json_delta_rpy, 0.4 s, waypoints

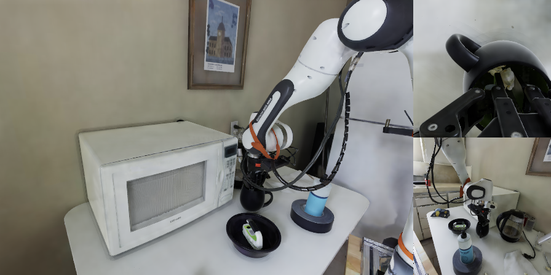R 467 -179 84, -4 -1 -100, 27 96 -1, 18. Camera 173 548 544, 59 -76 -28, -78 -62 4

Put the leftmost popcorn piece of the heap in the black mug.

{"arm": {"position": {"x": 8.0, "y": -1.7, "z": -2.9}, "rotation": {"roll": 0.5, "pitch": -1.7, "yaw": 0.5}, "grip": 0.30}}
